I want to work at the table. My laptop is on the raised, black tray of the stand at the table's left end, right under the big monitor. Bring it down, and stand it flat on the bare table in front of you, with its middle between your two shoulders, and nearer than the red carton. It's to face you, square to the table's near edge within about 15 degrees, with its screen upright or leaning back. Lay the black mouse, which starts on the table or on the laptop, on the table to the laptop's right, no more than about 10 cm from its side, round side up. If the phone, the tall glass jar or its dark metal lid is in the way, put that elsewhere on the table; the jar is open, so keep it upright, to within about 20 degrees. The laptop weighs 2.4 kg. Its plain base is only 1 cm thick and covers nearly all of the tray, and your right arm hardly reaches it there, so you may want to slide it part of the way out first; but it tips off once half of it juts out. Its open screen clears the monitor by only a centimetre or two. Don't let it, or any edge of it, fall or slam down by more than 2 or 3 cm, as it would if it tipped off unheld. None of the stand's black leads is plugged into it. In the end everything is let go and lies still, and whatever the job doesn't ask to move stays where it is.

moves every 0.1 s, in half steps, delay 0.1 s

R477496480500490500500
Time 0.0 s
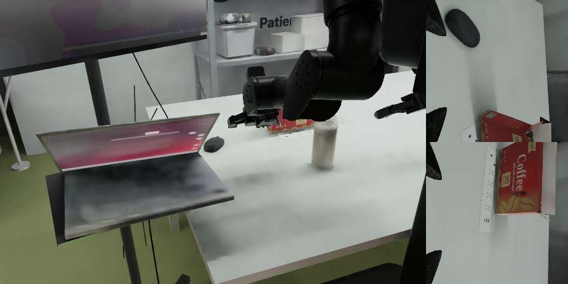C524 R633603522462558572590503544094e690515412 L520604515489558581599500514095e547530387

R454494462500480500500
R441492450500476500500e540486517
R441492450502476500500e541488521
R440492447502474500500
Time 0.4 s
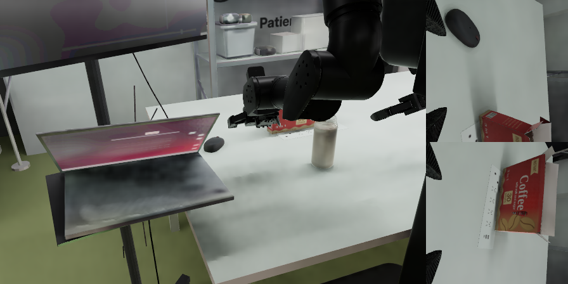C524 R625602515454558568584502555094e694513414 L520604515489558581599500514095e547530387

R442494448500476500500
R442492448500476500500
R440490447500474500500
R441492450500476500500
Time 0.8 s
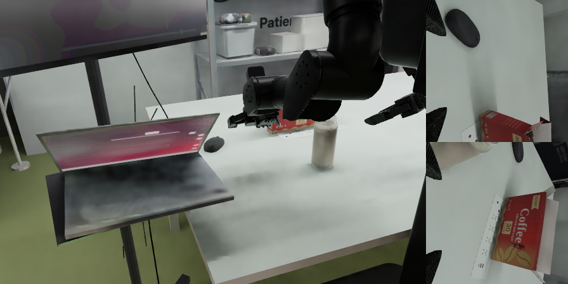C524 R613601505443557559573502568094e698512416 L520604515489558581599500514095e547530387

R441490452500476500500
R441490452500476500500
R446488459502478500500
R464492474502486500500
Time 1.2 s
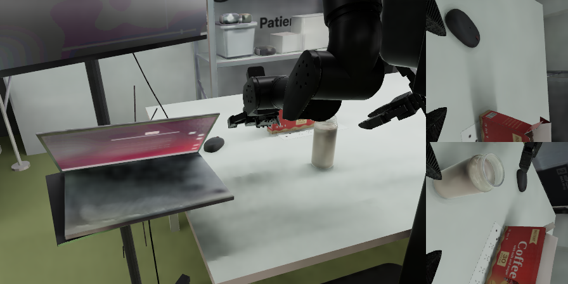C524 R602599496435558549561501579094e699512418 L520604515489558581599500514095e547530387

R469494477500488500500
R469494477500488500500
R471492479502488500500
R477494482502490500500
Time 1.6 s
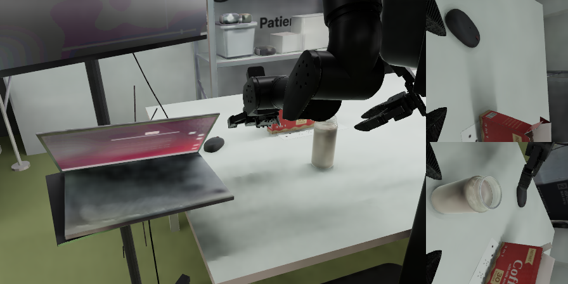C524 R596598491431558544554501584094e700513419 L520604515489558581599500514095e547530387

R480496485500492500500
R484496487500494500500
R486496489500494500500
R486498489
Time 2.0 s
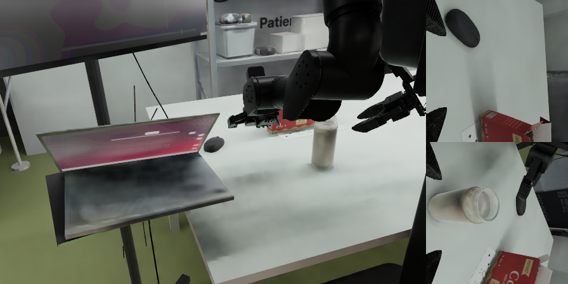C524 R593598488429558541550500587094e700514420 L520604515489558581599500514095e547530387

R486496489500494502500
R487496490
R493498495
R496500497
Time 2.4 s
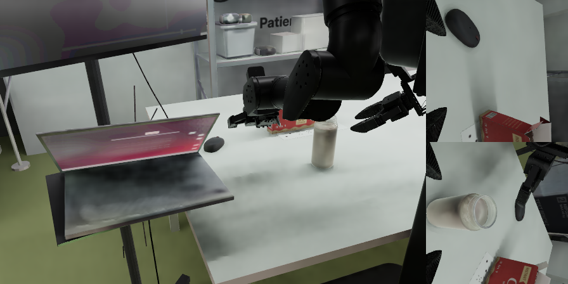C524 R591597486428557538547501588094e699514421 L520604515489558581599500514095e547530387

hold
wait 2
R476516508
R452532518
R454524523
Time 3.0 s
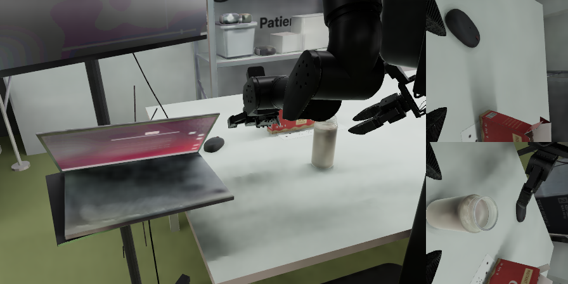C524 R588600487428558538547501588094e697516422 L520604515489558581599500514095e547530387

R458520523
R460524522
R467518517
R473514516
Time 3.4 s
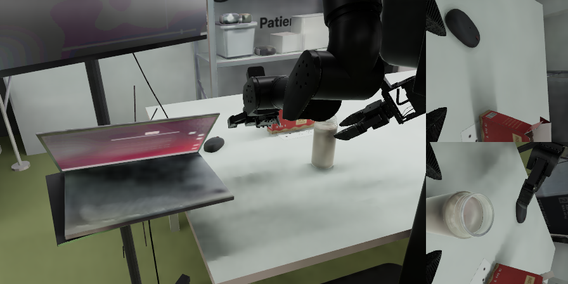C524 R580605491428558538547501588094e690523425 L520604515489558581599500514095e547530387

R476516510e488518526
R476514510e491518529
R487508508
R490506509
